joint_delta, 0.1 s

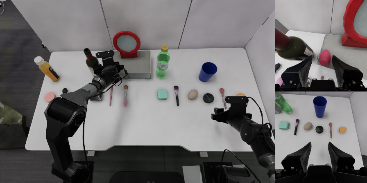R joints -4 59 -27 4 28 -8, 251 -318 141, 61 1 -79, 2 -100 -1, 52. L joints -23 116 -80 60 38 -81, 500 211 105, 64 27 -71, 26 -96 -13, 63. Camera 0 9 854, 43 5 -90, 2 -100 -5

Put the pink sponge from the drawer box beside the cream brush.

R500500500500500500501 L509532491523471479495
